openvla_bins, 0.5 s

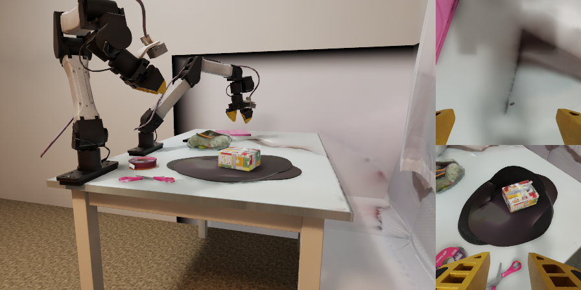R -156 -146 747, 65 49 58, 59 16 -79, 34. L 114 -128 1462, 15 94 30, 58 17 -80, 93. Camera 243, 0 -98 -18

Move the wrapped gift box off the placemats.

128 128 128 128 128 128 94 138 133 81 125 149 137 254
